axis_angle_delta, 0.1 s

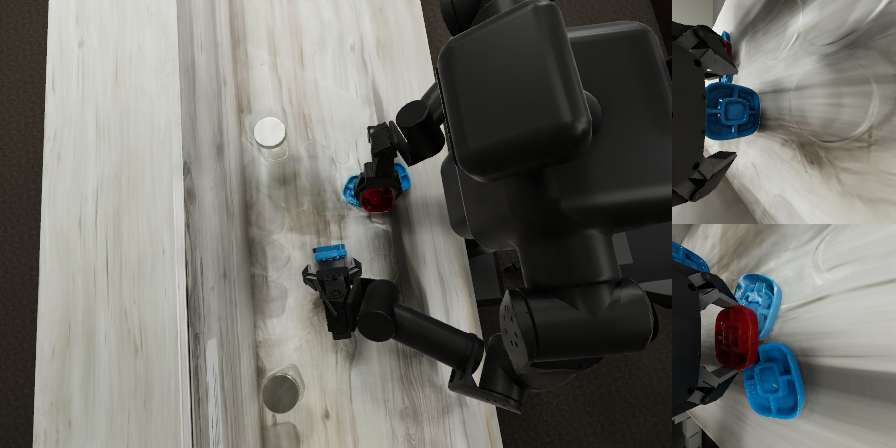R 136 -84 22, 3 42 -91, -100 6 0, 89. L 286 81 52, 2 -57 -82, 100 3 0, 107. Camera 286 166 1024, -3 -19 -98, -99 12 0

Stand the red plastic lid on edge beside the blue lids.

right position: 0.0 -0.1 2.2; rotation: -0.74 0.21 0.63 0.2; gripper: 7.8
left position: -0.2 0.4 2.1; rotation: 0.09 0.99 0.12 0.2
